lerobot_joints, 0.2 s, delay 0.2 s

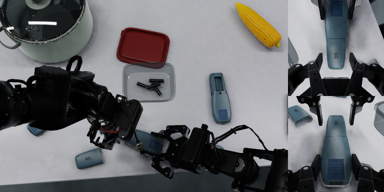R joints 38 -23 -3 84 -129 -6 -1, 285 0 19, 30 76 -57, 93 -37 0, 53. L joints -86 5 37 -70 125 -11 -32, 319 84 27, -7 -20 -98, -93 36 -1, 62. Camera 147 11 877, 30 1 -95, 2 -100 -1
{"right_j1.pos": 37.7, "right_j2.pos": -23.0, "right_j3.pos": -3.5, "right_j4.pos": 84.0, "right_j5.pos": -128.7, "right_j6.pos": -6.1, "right_j7.pos": -0.8, "right_grip.pos": 60, "left_j1.pos": -85.9, "left_j2.pos": 4.6, "left_j3.pos": 37.0, "left_j4.pos": -70.4, "left_j5.pos": 124.6, "left_j6.pos": -11.3, "left_j7.pos": -32.0, "left_grip.pos": 71}

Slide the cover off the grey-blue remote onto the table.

{"right_j1.pos": 38.2, "right_j2.pos": -22.9, "right_j3.pos": -4.0, "right_j4.pos": 84.0, "right_j5.pos": -128.5, "right_j6.pos": -6.1, "right_j7.pos": -0.9, "right_grip.pos": 15, "left_j1.pos": -85.7, "left_j2.pos": 4.5, "left_j3.pos": 37.2, "left_j4.pos": -70.4, "left_j5.pos": 124.7, "left_j6.pos": -11.4, "left_j7.pos": -32.0, "left_grip.pos": 70}
